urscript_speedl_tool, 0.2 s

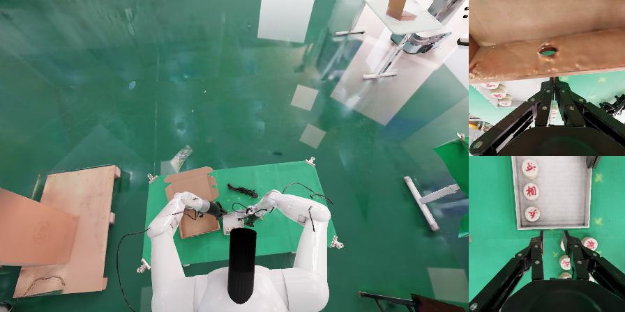R 45 1386 296, -28 96 -2, -8 0 100, 30. L -82 1417 350, 45 89 5, -9 0 100, 2. Camera 1442, -2 88 48, 100 2 0

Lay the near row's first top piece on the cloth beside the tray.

speedl(in_tool([0.075, -0.023, 0.022, 0.00, 0.04, -0.02]), a=5) # right
rq_move(176) # right
speedl(in_tool([0.000, 0.000, 0.000, 0.00, 0.00, 0.00]), a=5) # left
rq_move(255) # left
